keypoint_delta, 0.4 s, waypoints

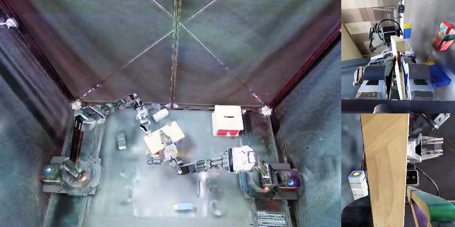R -26 1072 430, -50 0 87, 0 -100 0, 24. L -84 1070 418, 45 19 -87, 0 98 21, 6. Camera 1221, 2 89 45, 100 -2 0

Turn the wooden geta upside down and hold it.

R500499500500477500500525500 L498496498500494498499505500
